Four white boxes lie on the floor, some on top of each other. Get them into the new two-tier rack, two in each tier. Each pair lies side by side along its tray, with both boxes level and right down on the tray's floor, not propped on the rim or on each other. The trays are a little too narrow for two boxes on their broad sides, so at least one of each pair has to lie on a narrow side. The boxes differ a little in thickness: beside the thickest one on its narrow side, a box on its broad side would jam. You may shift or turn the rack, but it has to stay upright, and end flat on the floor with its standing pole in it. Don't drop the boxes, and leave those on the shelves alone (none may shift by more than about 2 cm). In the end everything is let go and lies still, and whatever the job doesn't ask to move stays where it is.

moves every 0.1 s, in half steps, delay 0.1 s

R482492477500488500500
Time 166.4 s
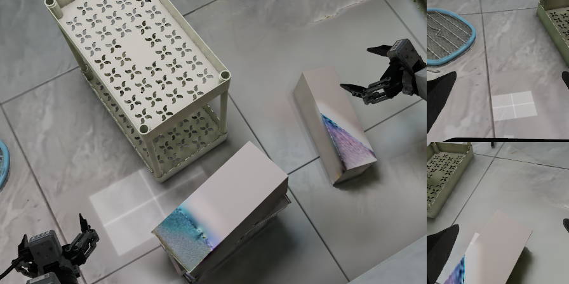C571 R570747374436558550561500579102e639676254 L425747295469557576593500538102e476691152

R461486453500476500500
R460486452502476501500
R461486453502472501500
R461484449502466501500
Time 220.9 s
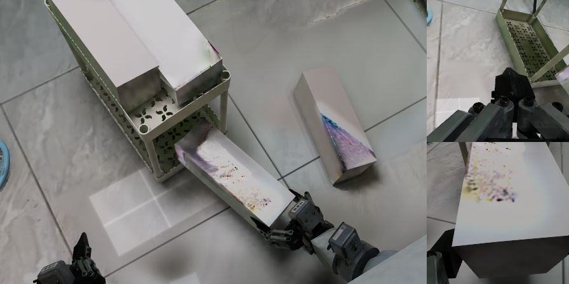C571 R522764309439553559569500572079e641673255 L440747289491546588588463529000e474683141

R458508543500510500490
R445504553501512503490
R468504534500506500490
R468504534501508498490
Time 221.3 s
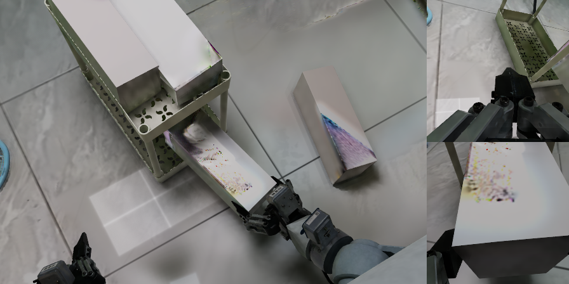C571 R514765316442553562573500568079e634681254 L440747289491546588588463529000e474683141

R458508543499510497490e452546486
R443504552499512502490
R469502537502508501490
R473506537501508498490
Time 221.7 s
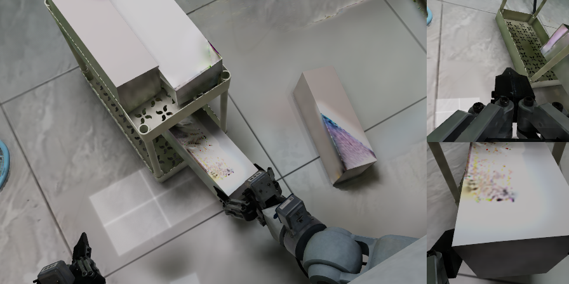C571 R505766324447553566578500563079e625689253 L440747289491546588588463529000e474683141

R464512543499510497490
R449504554499510502490
R453504558502510501490
R459508561501510498490
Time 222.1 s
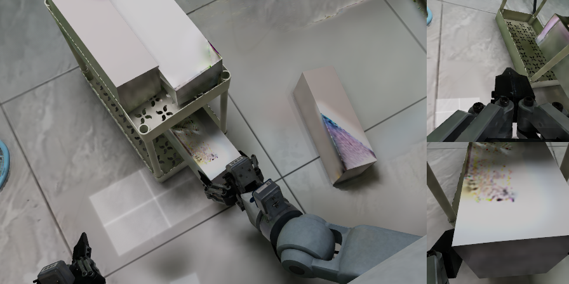C571 R497767334451553569582500558079e615695254 L440747289491546588588463529000e474683141

R462508553500508500490
R463506556500508500490
R461508560501510498490
R466504553500508500490
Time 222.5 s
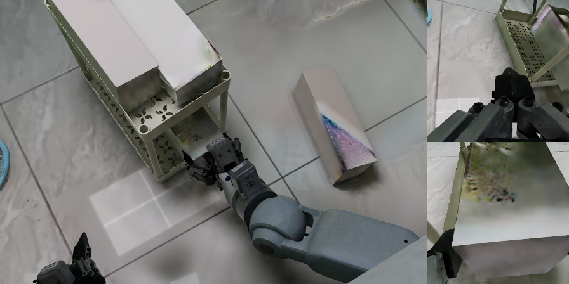C571 R489768345456553572585499553079e604701258 L440747289491546588588463529000e474683141

R470518550500506500490
R472532551499508497490
R478526536
R490530518
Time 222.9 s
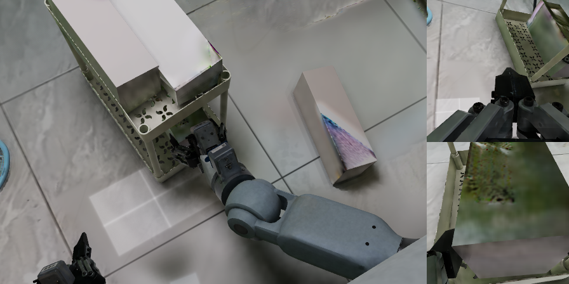C571 R483772353459554574587500549079e594704261 L440747289491546588588463529000e474683141

R502542505
R504546500
R500526500e498498521
R496520498e499498523
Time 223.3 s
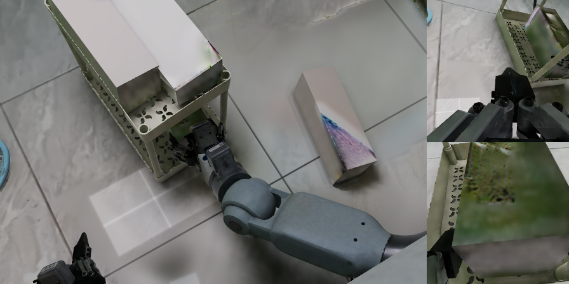C571 R484779354460554574588500548079e591704263 L440747289491546588588463529000e474683141

R498518499
R501522498
R500522496
R497518497
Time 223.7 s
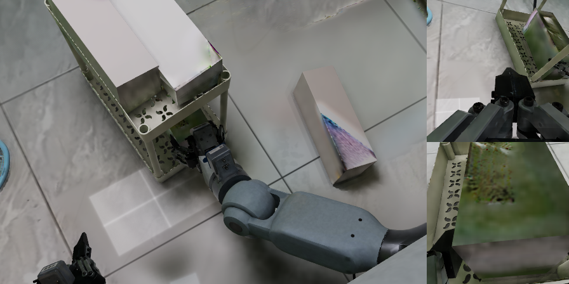C571 R484782355460554574588499548079e590704266 L440747289491546588588463529000e474683141

R497518497e497498518
R499518497e498496521
R500512500
R500506500
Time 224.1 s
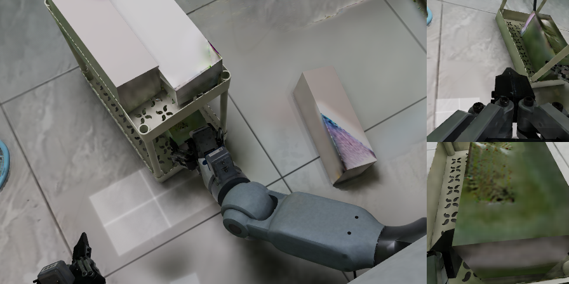C571 R484784355459554574587500548079e590704268 L440747289491546588588463529000e474683141

R501504498
R501504498
R501504498
R501504498
R501504498
R501504498
R501504498
R501504498
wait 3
R501502498500500500514
R501502498500500500513
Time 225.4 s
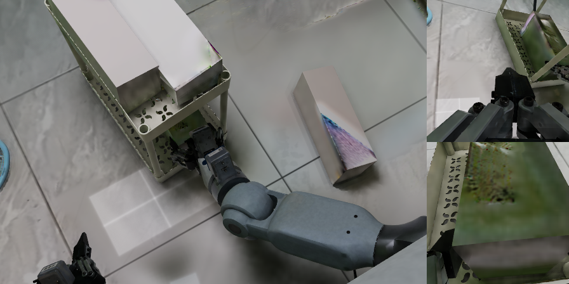C571 R484785355459554574587499549079e590704268 L440747289491546588588463529000e474683141

R501502498500500500511
hold
hold
hold
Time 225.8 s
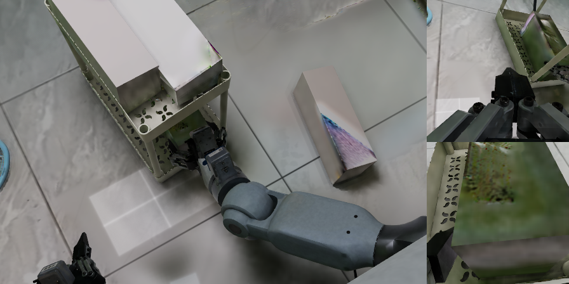C571 R484785355459554574587499549090e591704267 L440747289491546588588463529000e474683141

hold
R514498473
R529496447
R532500440
R516498452500506500460
R502496464500512500460
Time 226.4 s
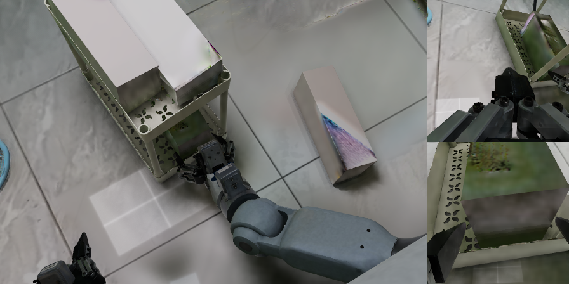C571 R489785346461554575588498547081e594703263 L440747289491546588588463529000e474683141

R487496470499514502460
R485498480499514502478e472508494
R484500487500514500490e468506504
R483498488501514498500
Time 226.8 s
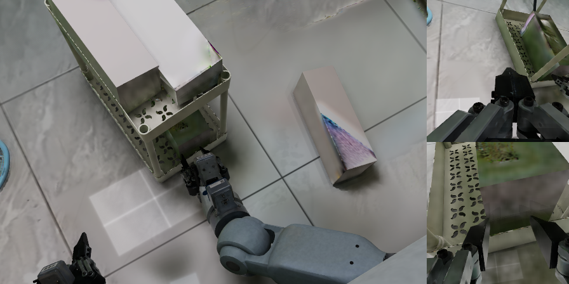C571 R487784341469554579593499537041e589705259 L440747289491546588588463529000e474683141

R481496505500510500500
R485498524500506500500
R498498549e492498544
R505498559500498500500e503494554
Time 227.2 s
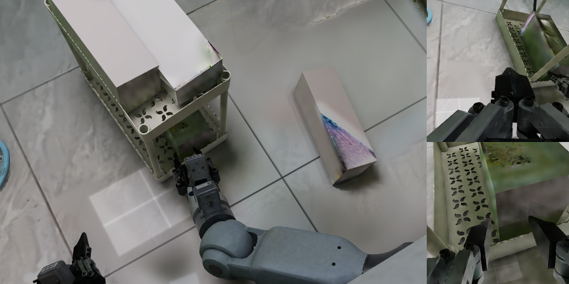C571 R483784343473555579595500532040e585705261 L440747289491546588588463529000e474683141

R505494544
R507496535
R503500534
R506498542500498500500e504492537
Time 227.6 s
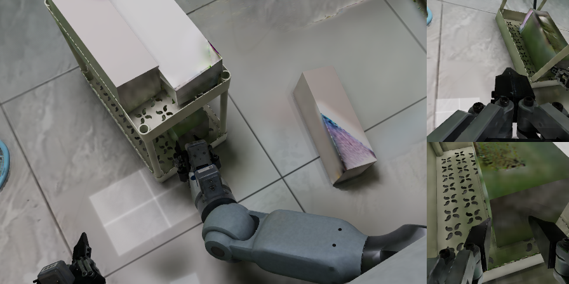C571 R484784350471554579594500535040e585705268 L440747289491546588588463529000e474683141

R508496532e508492536
R506496527
R500498520
R501496522503498499500
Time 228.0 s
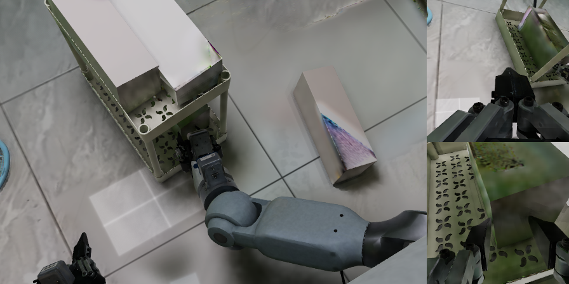C571 R484784355470554579593500536040e586704272 L440747289491546588588463529000e474683141

R504496521
R506498522
R504498521e504492526
R507498520e506492527
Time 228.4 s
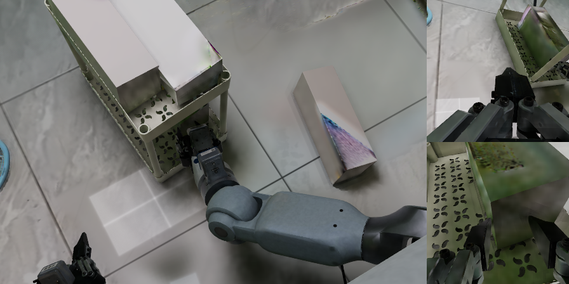C571 R485784357470554578593500536040e585703274 L440747289491546588588463529000e474683141

R504496517
R503498508
R502498505
R502498505
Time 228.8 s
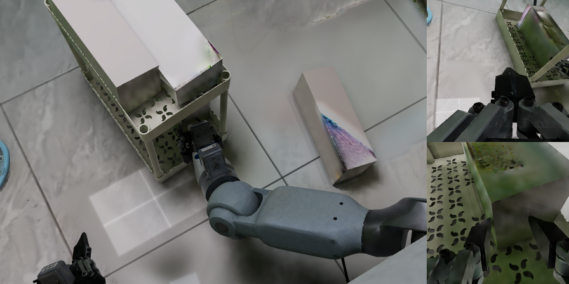C571 R485784359470554579593499536040e586703276 L440747289491546588588463529000e474683141

R502498505
R502498505
R500498504
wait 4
R510494472499496502500
R518488442499494502500
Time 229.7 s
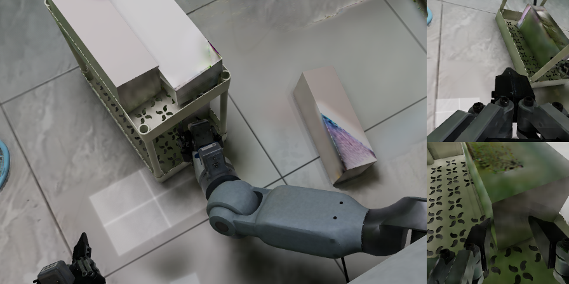C571 R485783359469553579593499537040e588702276 L440747289491546588588463529000e474683141

R518494432498494499500
R515492428496494498500
R521486431496494498500
R524490434
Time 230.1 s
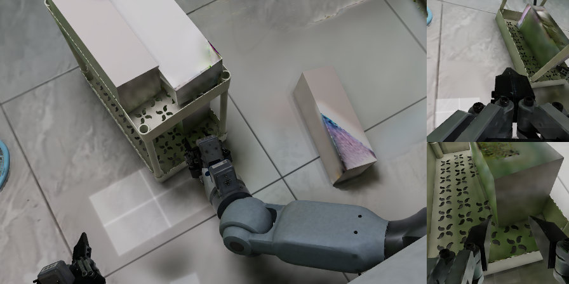C571 R490780347467554577592499540040e596701272 L440747289491546588588463529000e474683141

R536490441494500499540
R552486450490504498540
R558484457489506495540
R560482471487508494531
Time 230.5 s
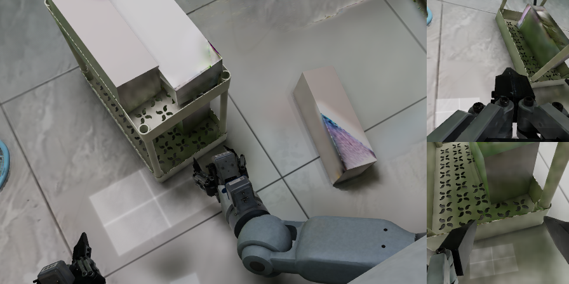C571 R500778337470559575593499538081e606699268 L440747289491546588588463529000e474683141

R564482482485512496520
R569480491487514494509e542484472
R541486491493508497500e524492473
R546490489490508498500
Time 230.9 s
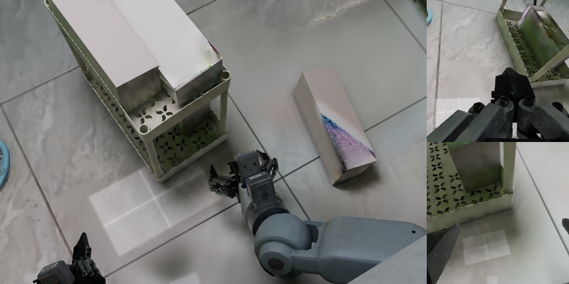C571 R512775335478566572595498531100e614695265 L440747289491546588588463529000e474683141

R563488490487510494500
R575482493488512493500
R544486493493508497500
R545490491496506498500
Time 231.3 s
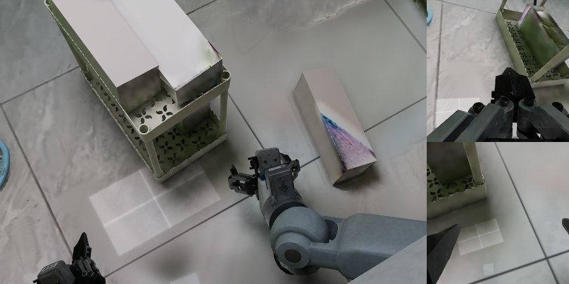C571 R524773334485572568597497524100e620691263 L440747289491546588588463529000e474683141

R560492487494506498500
R575492487493506497500
R548492490494504499500
R547492487e535474480
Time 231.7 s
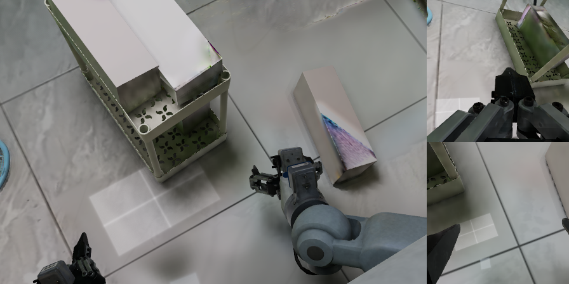C571 R535771332489575566598496520100e628686262 L440747289491546588588463529000e474683141

R557494483e544462478
R578498481
R549498486
R548500484503498499500
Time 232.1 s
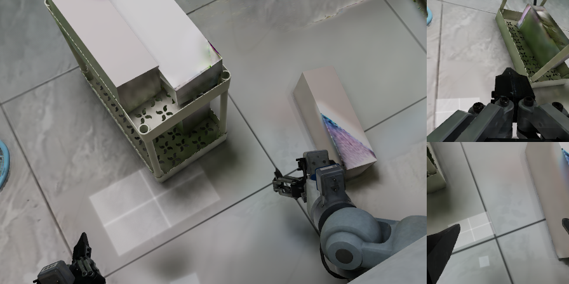C571 R547771330489575566598496520100e637677260 L440747289491546588588463529000e474683141

R557500479506496502500
R576506474504496502500
R550504480
R549504482504494500500
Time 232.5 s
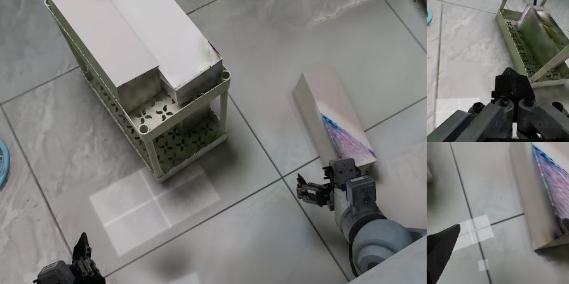C571 R558771327487572568597497522100e644668260 L440747289491546588588463529000e474683141

R557502479509492504500
R575510471508492501500
R554512475504494500500
R545510482504494500500
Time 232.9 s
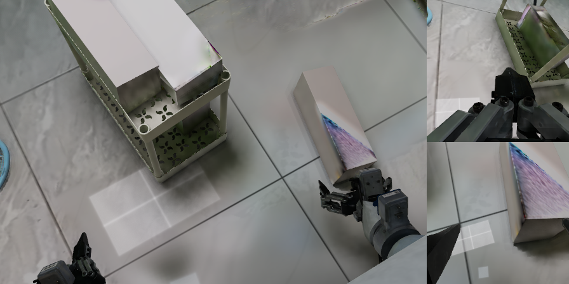C571 R568771323481567571596499527100e650659261 L440747289491546588588463529000e474683141

R539504486504494502500
R542508483503496499500
R532506487502498501500e507484488
R526504489502498501500e506488485
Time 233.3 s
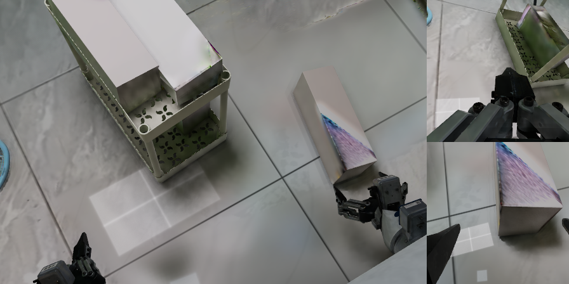C571 R574771321477565573595500530100e652655261 L440747289491546588588463529000e474683141

R523502492
R519504491503498499500
R517504492
R519506491500498500500
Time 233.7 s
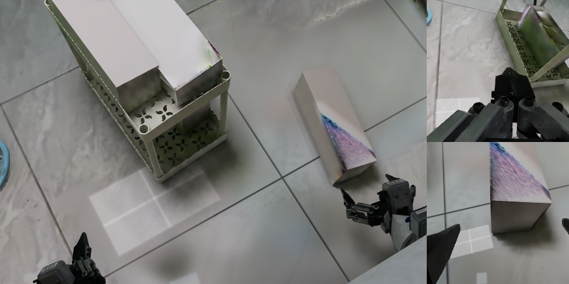C571 R578771320476563574595499531100e653653259 L440747289491546588588463529000e474683141

R517504492
R514502493500498500500
R508502497e503498484
R503502497e501500483
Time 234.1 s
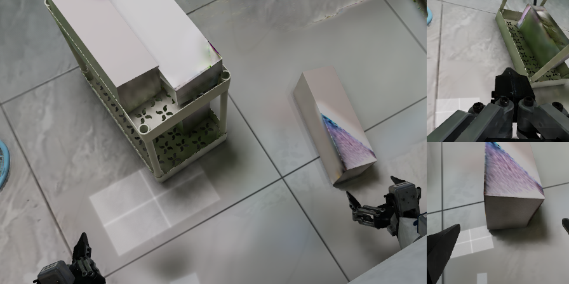C571 R580771320474562574595500533100e653652259 L440747289491546588588463529000e474683141

R503502497
R502502496
R502502496
R502502496
hold
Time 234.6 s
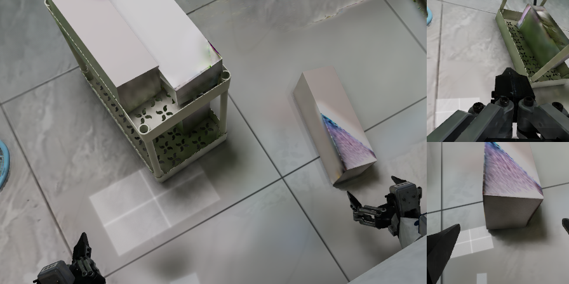C571 R580771319475563574595500532100e653652258 L440747289491546588588463529000e474683141

hold
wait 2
R495516517506500501500
R491532535510502502500
R491540546510502502500
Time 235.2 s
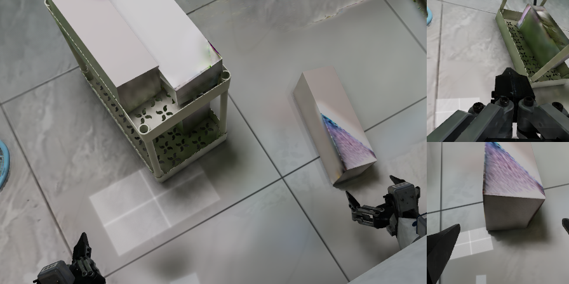C571 R579775322475560576595499532100e651656256 L440747289491546588588463529000e474683141

R490538548510502502500
R490532544508502501500e473550477
R491526537e476540479
R496520535504500500500
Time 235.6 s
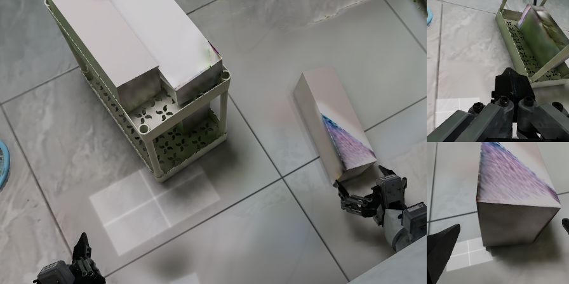C571 R576781329474556579595499531100e646665252 L440747289491546588588463529000e474683141

R500508526
R498508519
R495510517
R493510517
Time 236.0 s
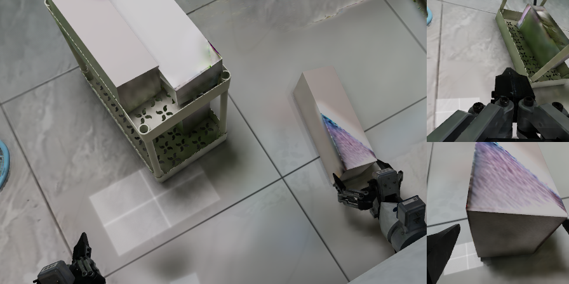C571 R576783334474555580595498532100e644669251 L440747289491546588588463529000e474683141

R496510514e488516488
R495510511502500501500e488516486
R500506515
R498508514
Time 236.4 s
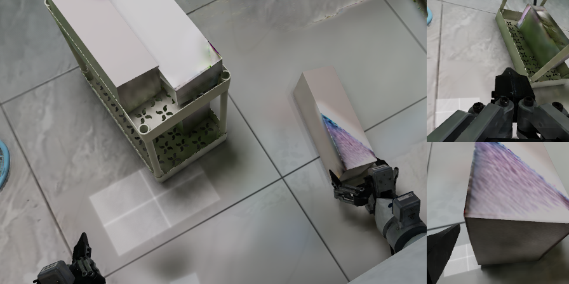C571 R575785336474554580595498532100e642672250 L440747289491546588588463529000e474683141

R495504511
R498502506
hold
hold
